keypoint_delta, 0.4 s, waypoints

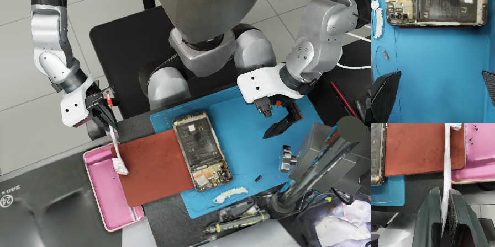R -141 735 378, 53 73 -44, -85 45 -26, 6. L 127 679 374, -40 91 -12, -32 -1 95, 82. Camera 766, 0 89 46, 100 0 0

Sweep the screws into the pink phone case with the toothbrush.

R522500503494503498504497501 L500500500499500504501500496
